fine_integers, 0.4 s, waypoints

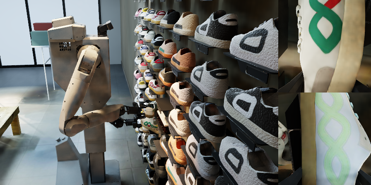R 406 -69 176, 99 7 -13, 14 -10 99, 63. L 408 53 27, 99 -10 5, 3 -18 -98, 52. Camera 70 -1746 949, 15 93 -34, 99 -16 0
40648,-6933,17567,13550,13032,12624,6335,40844,5266,2716,-12589,11593,-14365,5201

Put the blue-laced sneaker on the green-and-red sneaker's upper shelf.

40618,-6958,17596,13584,13045,12603,8274,40845,5266,2715,-12595,11747,-14398,7124
